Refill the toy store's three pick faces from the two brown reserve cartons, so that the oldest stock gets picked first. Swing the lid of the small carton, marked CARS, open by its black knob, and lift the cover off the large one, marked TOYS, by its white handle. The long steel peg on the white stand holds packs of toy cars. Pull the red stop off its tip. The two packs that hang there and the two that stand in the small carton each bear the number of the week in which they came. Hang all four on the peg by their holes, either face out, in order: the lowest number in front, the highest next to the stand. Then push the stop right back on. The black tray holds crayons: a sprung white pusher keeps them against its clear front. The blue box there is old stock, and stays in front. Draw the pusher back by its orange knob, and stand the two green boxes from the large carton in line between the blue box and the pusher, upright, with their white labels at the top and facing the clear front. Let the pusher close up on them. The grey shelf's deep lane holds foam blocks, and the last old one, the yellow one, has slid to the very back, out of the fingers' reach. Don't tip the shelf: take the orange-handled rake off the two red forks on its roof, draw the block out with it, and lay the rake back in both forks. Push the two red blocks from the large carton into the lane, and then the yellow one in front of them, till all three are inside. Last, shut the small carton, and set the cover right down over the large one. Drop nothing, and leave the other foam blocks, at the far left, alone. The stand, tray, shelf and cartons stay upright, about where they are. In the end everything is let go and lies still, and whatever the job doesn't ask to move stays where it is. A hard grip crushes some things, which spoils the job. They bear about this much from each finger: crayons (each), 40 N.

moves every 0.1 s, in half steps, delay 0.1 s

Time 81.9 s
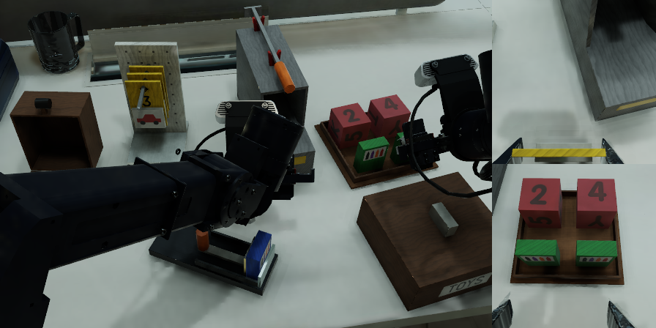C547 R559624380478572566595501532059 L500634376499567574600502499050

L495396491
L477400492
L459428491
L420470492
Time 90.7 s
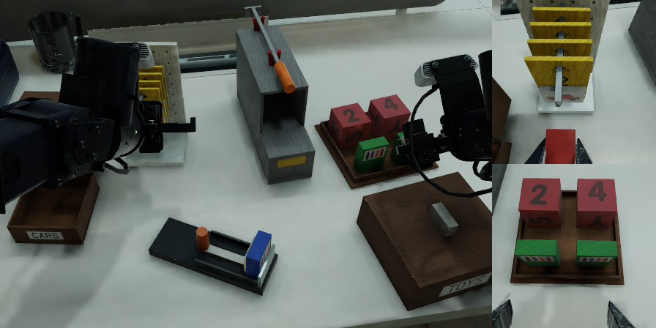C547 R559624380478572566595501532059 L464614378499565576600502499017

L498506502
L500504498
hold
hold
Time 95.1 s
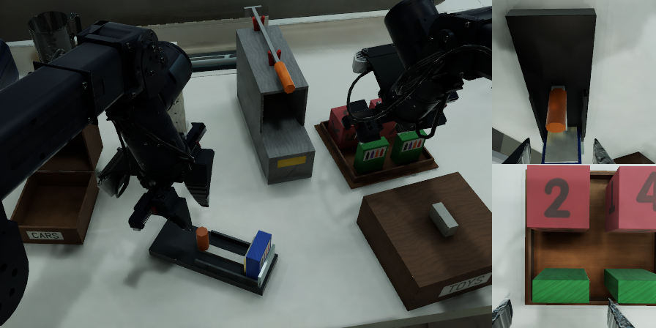C547 R547633391488592538595500531059 L483635352531594489539497592040

L498502487494500501500
L498502487494500501500
L500500490
L499500494
L499500496
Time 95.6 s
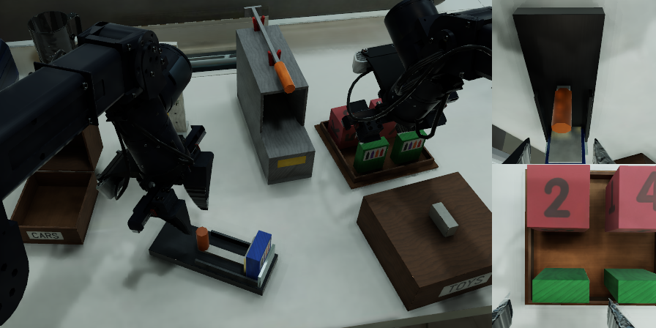C547 R547633391488592538595500531059 L483635351531594487539499592040

hold
hold
hold
R499518506 L507518497
R496536511 L511536496
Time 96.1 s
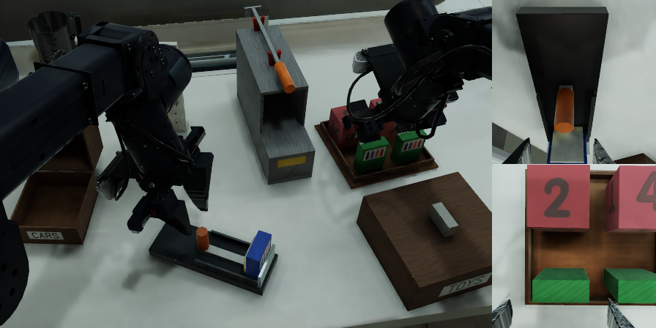C547 R547633391488592537595500531059 L483635350531594486539500592040

R493546517 L514544498
R493546519500500502500 L516544503
R493524515 L509526506
R497506508 L505510505
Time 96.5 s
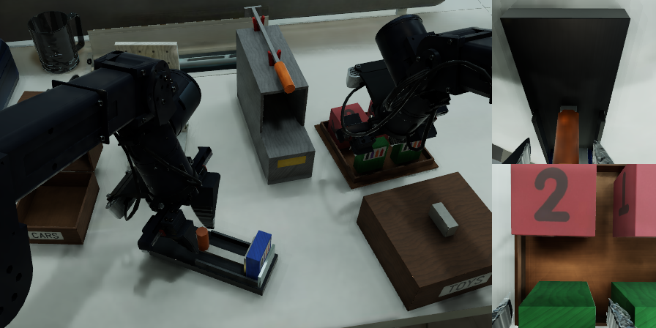C547 R546641393488592536595500531059 L485643349531594486540501592040

R497498504 L501502504
R497498504
R497496504
R497496504
R498498502
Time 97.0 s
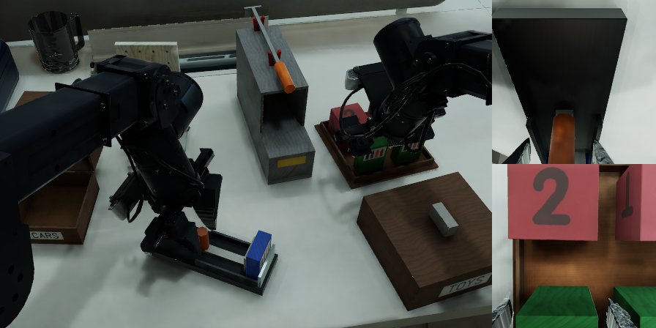C547 R546642393488592536595500531059 L485644349531594487539500592040

hold
hold
hold
hold
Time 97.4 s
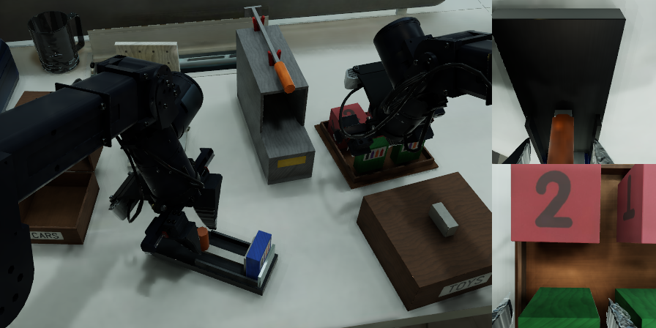C547 R546642393487592537595501531059 L485644349531594487539500592040

R500498500500500500476 L500500500500498500469
R500498500500500500476 L500500500500498500469
R500484500500500500487 L491500505500500500481
R500468500500500500493 L480498509500500500495
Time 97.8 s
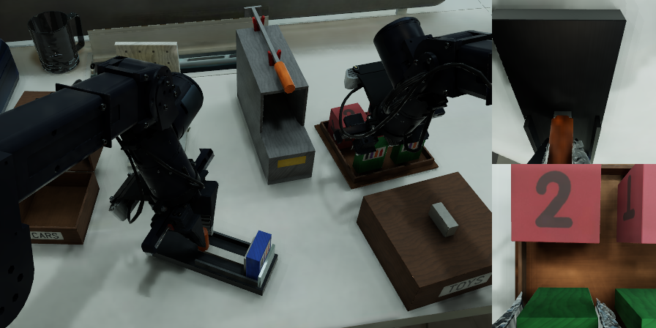C547 R546642393487592536595501531043 L485644350531594487539500592015

R498432498500500500493 L472498511500500500495
R499402494500500500493 L465498514502500500495
R489404482500492500490 L465498514
R477424468498486498490 L465498514
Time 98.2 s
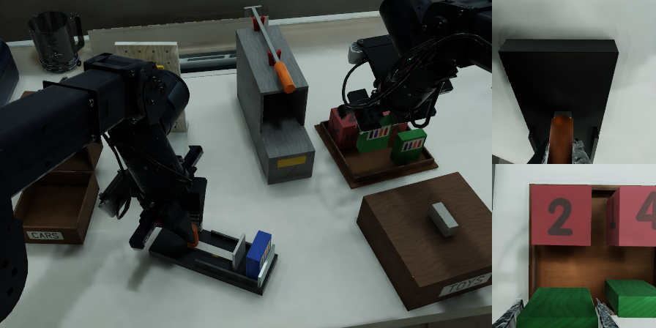C547 R545629394487592538595501532044 L481644351531594487539500592015

R449460442496474497490 L465498514
R430478427498464498490 L465498514
R409490415498454500490 L467498513
R400496409500448500490 L469498513
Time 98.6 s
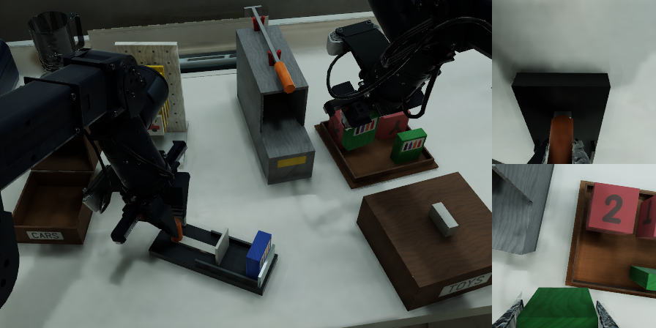C547 R535620383481592534588501547044 L475644353531594487539500592015

R397498405500446500490 L480498509
R397494407502446500490 L489498504
R396494409502448500490 L495498503
R396496409502448500490 L495498503
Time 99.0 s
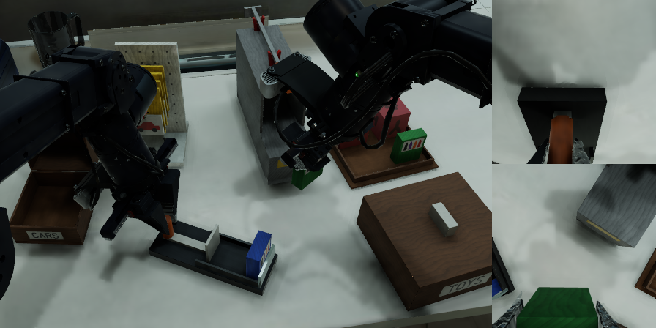C547 R514620364471592525567501574044 L473644354531594487539500592015

R407498415500452500490 L496498501
R418498425500458500490 L496498501
R442520447500470498490 L496498501
R461538465500478498490 L498500502
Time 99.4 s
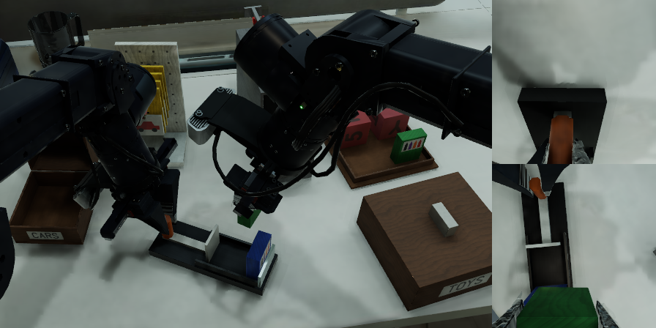C547 R497619348464592516543501590044 L472644354531594487539500592015

R480562484500488500490
R492576499
R495564503
R493546505
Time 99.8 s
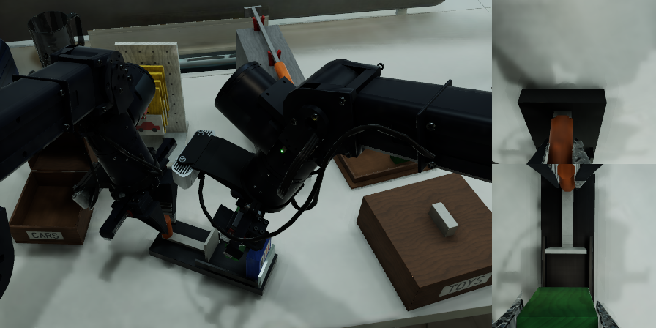C547 R494631344464592513536501593044 L472644355532594487539500592015

R493522505
R495510503
hold
hold
